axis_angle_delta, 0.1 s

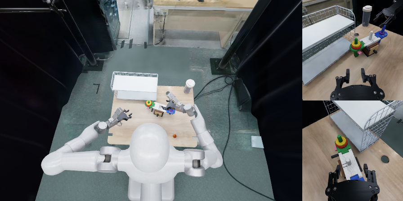R 452 -104 206, 42 63 -65, 81 -59 -4, 62. L 364 195 216, 62 -63 -47, -71 -70 0, 31. Camera -17 -4 1415, 38 2 -92, 3 -100 -1

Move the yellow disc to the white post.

right position: 1.2 6.9 -0.3; rotation: -0.74 -0.10 0.66 3.7; gripper: 6.3
left position: 0.0 0.0 0.0; rotation: 0.73 0.62 0.28 0.1; gripper: 3.2
